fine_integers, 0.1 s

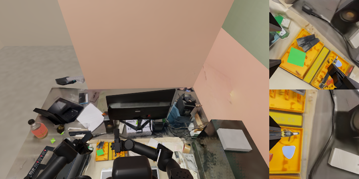R 387 130 46, 30 20 -93, 12 -98 -17, 9. L 344 322 137, 23 -30 -92, -79 -61 0, 54. Camera -58 -2 1253, 68 -4 -73, -4 -100 2
38655,13032,4593,-29098,-1389,-4626,896,34377,32190,13678,26236,-12928,5231,5369

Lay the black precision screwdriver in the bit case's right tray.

38498,13095,2935,-29135,-1375,-4545,0,34357,32182,13662,26231,-12930,5213,5420
